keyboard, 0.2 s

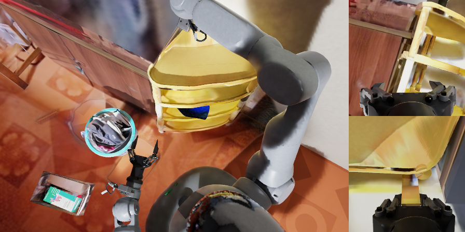R 129 782 667, 31 79 52, -86 1 50, 35. L -116 1057 247, 26 -4 97, 92 -31 -25, 95. Camera 1496, 0 95 31, 100 0 0

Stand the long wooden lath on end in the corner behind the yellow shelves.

R> a12 f2 w7 q1 x35
